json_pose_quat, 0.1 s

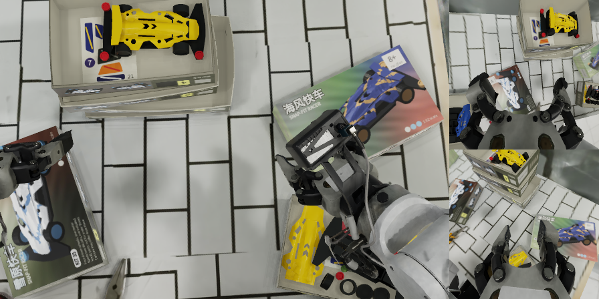R 391 -78 165, 66 53 -53, 61 -79 -3, 57. L 410 275 195, 67 -20 -72, -9 -98 19, 120. Camera 213 25 940, 22 -1 -97, -4 -100 0
{"right": {"position": [0.391, -0.078, 0.165], "rotation": [0.167, -0.831, -0.275, -0.453], "gripper": 0.057}, "left": {"position": [0.410, 0.275, 0.195], "rotation": [0.103, 0.926, -0.006, 0.363], "gripper": 0.120}}

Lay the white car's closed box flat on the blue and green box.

{"right": {"position": [0.377, -0.046, 0.155], "rotation": [0.191, -0.815, -0.313, -0.449], "gripper": 0.046}, "left": {"position": [0.400, 0.284, 0.187], "rotation": [0.116, 0.932, 0.011, 0.342]}}
